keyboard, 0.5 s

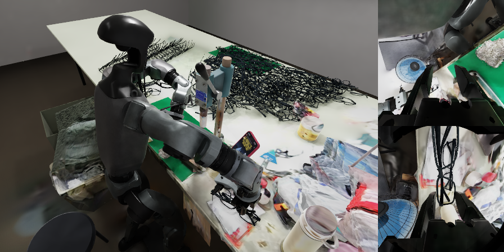R 158 565 310, 13 99 8, 68 -15 71, 35. L -77 548 551, -27 70 -66, 5 70 72, 41. Camera 665, 0 65 76, 100 0 0

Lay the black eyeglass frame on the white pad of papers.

R> f46 x35
